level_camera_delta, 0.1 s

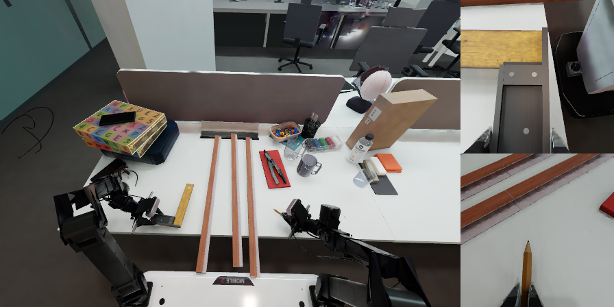R 234 762 325, -66 51 55, 65 1 76, 6. L -277 759 307, 70 70 -12, -15 -1 -99, 38. Camera 813, 1 76 66, 100 -2 0

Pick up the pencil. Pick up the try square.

R491499504500497498494 L507497500500493501479
